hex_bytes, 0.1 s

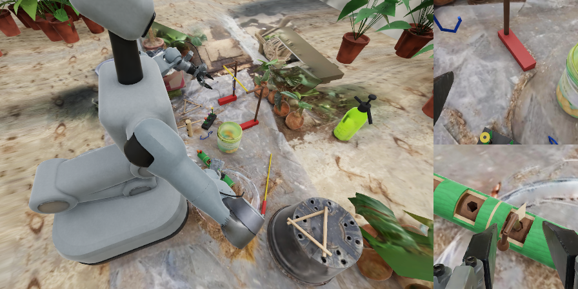R 25 1042 564, 22 80 56, 93 0 -38, 38. L -24 773 1067, 79 61 -5, -6 -1 -100, 101. Camera 1149, 0 80 60, 100 0 0

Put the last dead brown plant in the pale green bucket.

7F980486380A7FD800BE3800800800800800800000
